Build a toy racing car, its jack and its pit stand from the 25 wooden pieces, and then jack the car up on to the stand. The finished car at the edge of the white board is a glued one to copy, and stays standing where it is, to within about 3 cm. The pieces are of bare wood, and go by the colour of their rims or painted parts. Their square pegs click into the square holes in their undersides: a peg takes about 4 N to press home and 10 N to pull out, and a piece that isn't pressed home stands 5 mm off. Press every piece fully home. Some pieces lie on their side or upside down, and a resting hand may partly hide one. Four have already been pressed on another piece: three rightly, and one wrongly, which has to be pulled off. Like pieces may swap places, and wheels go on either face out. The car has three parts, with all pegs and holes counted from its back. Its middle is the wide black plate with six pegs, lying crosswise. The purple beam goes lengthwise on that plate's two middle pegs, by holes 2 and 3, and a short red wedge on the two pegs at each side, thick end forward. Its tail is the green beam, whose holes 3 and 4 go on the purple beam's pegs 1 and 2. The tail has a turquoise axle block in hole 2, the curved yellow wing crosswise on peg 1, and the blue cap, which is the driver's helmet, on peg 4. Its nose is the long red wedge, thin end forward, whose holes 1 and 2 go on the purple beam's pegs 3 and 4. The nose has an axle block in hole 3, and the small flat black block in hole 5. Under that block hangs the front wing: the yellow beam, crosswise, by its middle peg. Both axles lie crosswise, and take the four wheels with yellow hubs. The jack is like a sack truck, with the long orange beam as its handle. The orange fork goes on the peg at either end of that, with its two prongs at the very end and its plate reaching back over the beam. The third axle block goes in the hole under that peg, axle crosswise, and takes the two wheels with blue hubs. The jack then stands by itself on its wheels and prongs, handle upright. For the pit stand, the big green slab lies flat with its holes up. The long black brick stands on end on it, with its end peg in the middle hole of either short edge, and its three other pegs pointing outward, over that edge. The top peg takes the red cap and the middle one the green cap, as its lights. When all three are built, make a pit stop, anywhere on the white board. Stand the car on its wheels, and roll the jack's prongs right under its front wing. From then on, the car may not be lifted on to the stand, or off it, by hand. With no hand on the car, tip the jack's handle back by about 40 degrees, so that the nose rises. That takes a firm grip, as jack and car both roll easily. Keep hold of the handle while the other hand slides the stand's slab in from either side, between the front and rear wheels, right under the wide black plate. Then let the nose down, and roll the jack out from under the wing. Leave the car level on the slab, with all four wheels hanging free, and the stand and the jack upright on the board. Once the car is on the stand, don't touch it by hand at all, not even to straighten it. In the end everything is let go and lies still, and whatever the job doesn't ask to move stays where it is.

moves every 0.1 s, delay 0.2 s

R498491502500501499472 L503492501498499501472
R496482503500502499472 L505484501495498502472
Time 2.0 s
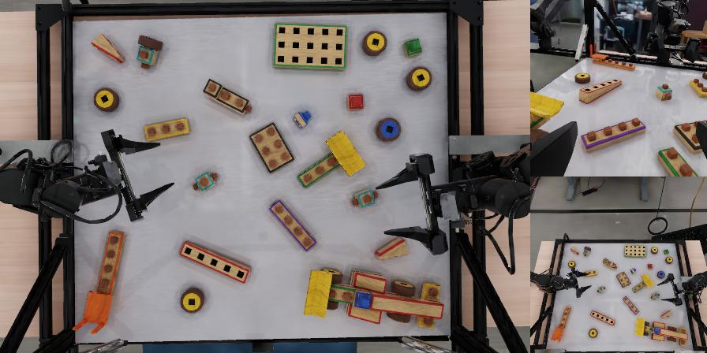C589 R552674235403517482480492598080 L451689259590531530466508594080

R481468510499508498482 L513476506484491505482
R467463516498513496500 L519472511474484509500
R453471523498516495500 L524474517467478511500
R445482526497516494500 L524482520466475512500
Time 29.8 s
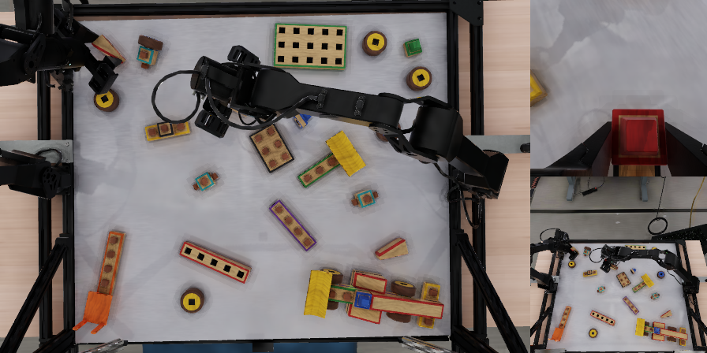C589 R472706299454585524544499590031 L415709323537587534567500425063

R500499500500500500515 L501491500500501500490
R500500500500500500515 L502481500501503501490
R505491497500500500514 L516469503505518502490
R509482495 L529463503509533504490
R514474493 L537465501513542504490
R516469491 L539471498514545503490
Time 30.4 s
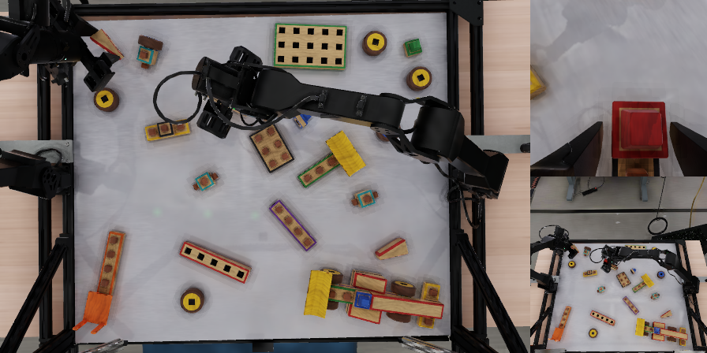C589 R474704298455586523544499590045 L420699323541586530548507412063

R527464486500497502500 L540477495515546502490
R537460481501494503500 L540479493515546501490
R547464477501491503517 L539482490516545500490
R552469475502489503517 L539484489517545498490
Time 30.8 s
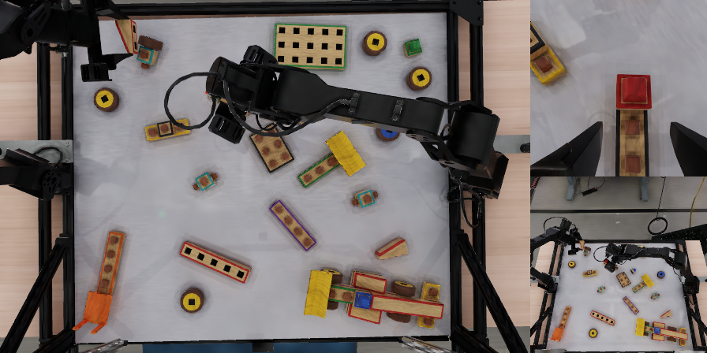C589 R484690292452585522542500591045 L436689322552584516487527405063

R557479473502489504510 L539486487518545496490
R559486471502489505500 L539487486518545495490
R560497471503488505500 L538490483518544494490
R559504470503488505500 L538491481518544493490
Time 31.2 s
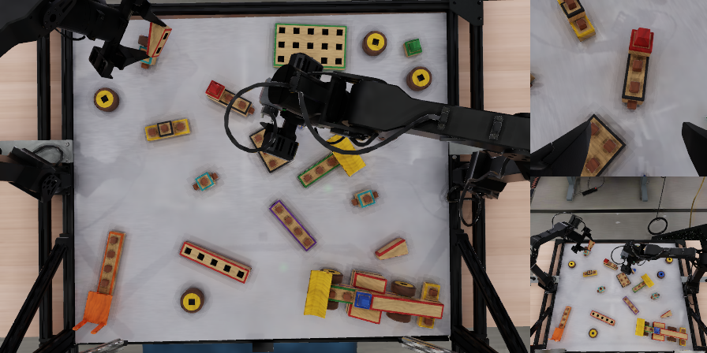C589 R507680282445582515527501596061 L451684318560580499436547439063

R556516469503488505500 L538493480519544490490
R554523470503488506500 L537494478519543489490
R542530473503489506500 L536496476519542487490
R532532476503490505500 L536497475519542486490
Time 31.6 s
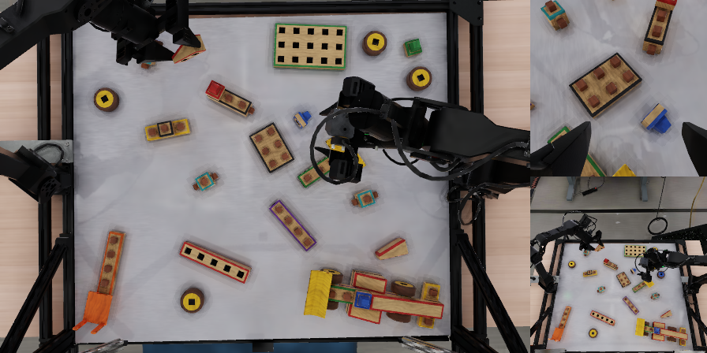C589 R531685270437578508511499599061 L467682310563575481423564499063

R513525484503493503500 L535499473519542483490
R499517491502496502500 L534501472519541482490
R494507497 L533503470518540480490
R498502499 L532504468518540479490
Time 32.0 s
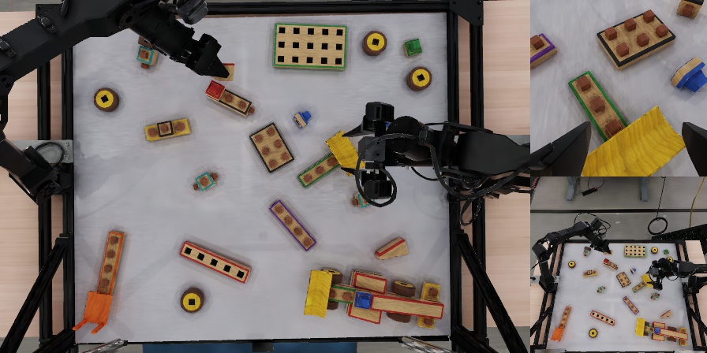C589 R538695263433574503501497600061 L481682300562570463455570555063

R500499501 L531507466517539478490
L530508465516538476490
L528512462515538474490
L526514462515537473490
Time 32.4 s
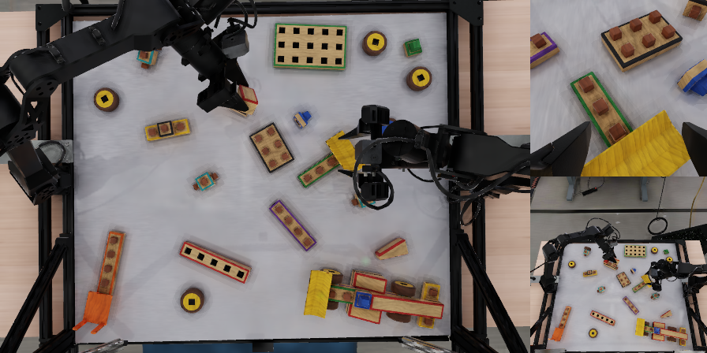C589 R538696263433574503500497600061 L494685287556563446513557581063

R499498500 L525519460514536471490
L523522458513535470490
L518526463510530473490
L514528468508524476490
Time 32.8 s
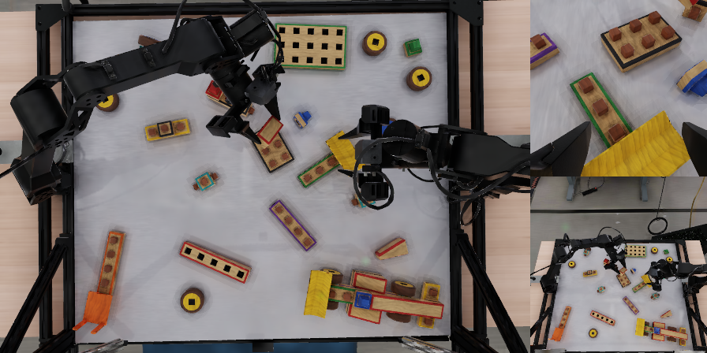C589 R538696263433574503500497600061 L505693271547555431570525567063

L508524481504514485490
L503519490502507493490
L501509497501502498490
L500503499
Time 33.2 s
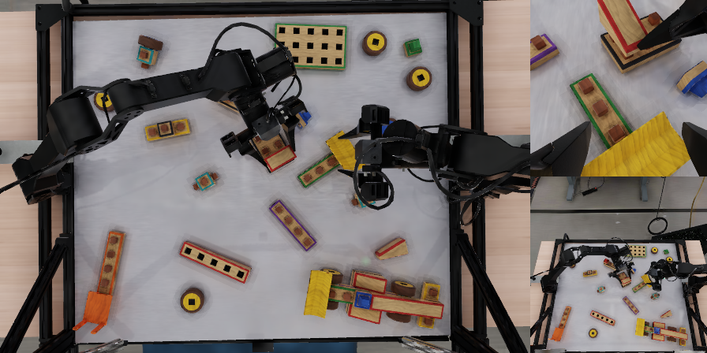C589 R538695263433574503500497600061 L508702262542551425587503550063

hold
hold
hold
hold
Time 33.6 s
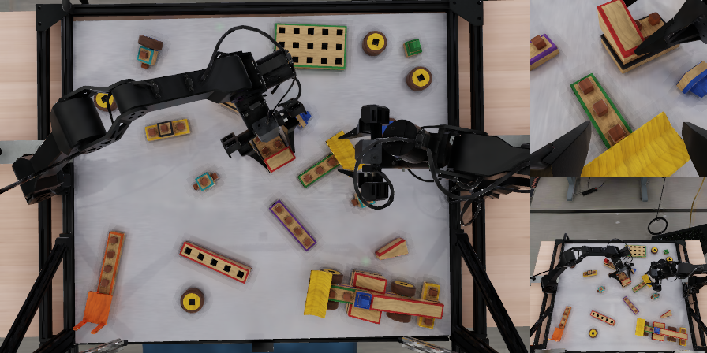C589 R538695263433574503500497600061 L508704262541551425587502549063

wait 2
L500501500501501500490
L499503500
L500503500
L500504500
L500504500
L500504500
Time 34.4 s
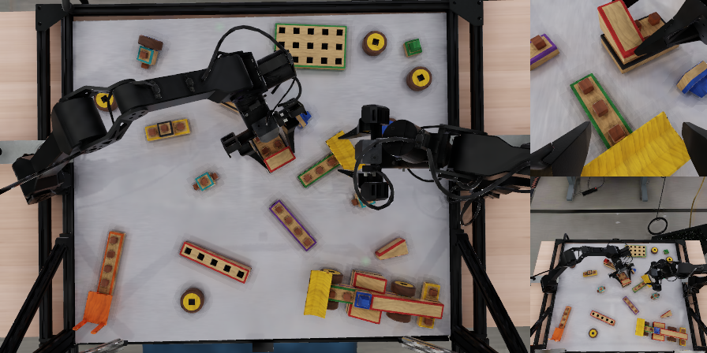C589 R538695263433574503500497600061 L508704262541552425587501548063

L500505500
L500505500
L499504500
L499504500
